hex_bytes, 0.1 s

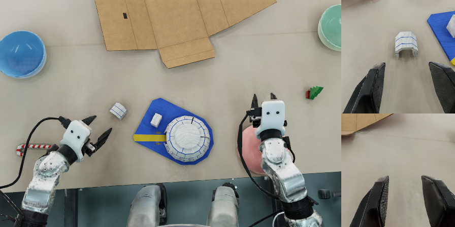R 231 750 211, 2 36 93, 99 -13 2, 36. L -175 776 147, 54 46 70, 79 1 -61, 49. Camera 826, 0 98 22, 100 0 0

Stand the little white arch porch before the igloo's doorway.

7DB8FD7F77A081F86894780080080080080080064E
